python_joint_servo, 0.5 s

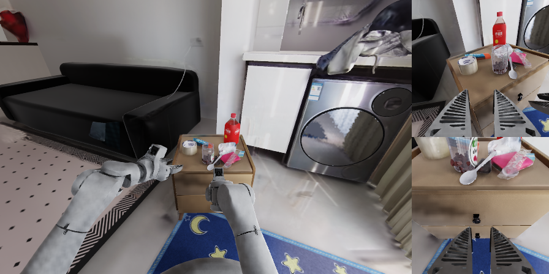R joints -45 19 -17 -101 3 -65 -28, 609 -20 245, 69 0 -72, 0 -100 1, 40. L joints 47 27 4 -123 -9 58 -23, 642 172 384, 79 -34 -50, -47 -87 -15, 54. Base. Camera 36 24 879, 87 1 -50, 1 -100 0
right.servo_j([-0.789, 0.338, -0.294, -1.761, 0.049, -1.129, -0.490])
right.gripper.move(0.040)
left.servo_j([0.819, 0.466, 0.067, -2.140, -0.150, 1.005, -0.394])
left.gripper.move(0.054)
base.move(0.000, 0.000, 0.000)

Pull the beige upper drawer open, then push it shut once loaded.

right.servo_j([-0.712, 0.314, -0.306, -1.668, 0.189, -1.108, -0.594])
right.gripper.move(0.042)
left.servo_j([0.760, 0.504, 0.106, -2.079, -0.193, 0.987, -0.383])
